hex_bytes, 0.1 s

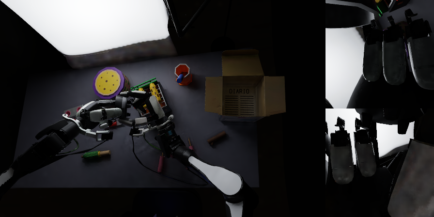R -273 647 161, -64 -77 3, -4 0 -100, 71, tips 37 120 70, 41 23 77, 22 73 5, 37 71 -9, 48 71 -25. L -285 644 156, 75 -15 64, -27 82 51, 81, tips 41 -125 73, 41 -18 78, 22 -72 11, 34 -72 -3, 47 -70 -18. Camera 867, -19 96 22, 98 20 0

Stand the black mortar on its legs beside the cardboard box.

80080080080080080006E80080080080080080080080080080080080080080080080080080080080080097C800800800800800800800800800800800800800800800
